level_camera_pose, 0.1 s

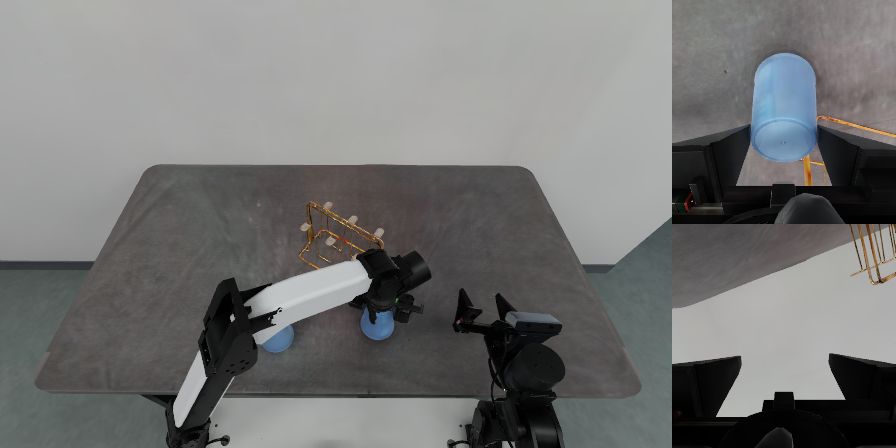R 296 625 318, -6 11 99, -94 -35 -2, 88. L 100 710 336, 11 96 25, -95 2 32, 60. Camera 823, 0 78 63, 100 0 0
R574656330494511599406465498088 L525678334511596525405502532060

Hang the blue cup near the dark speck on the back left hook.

L519671336510596525406501534020
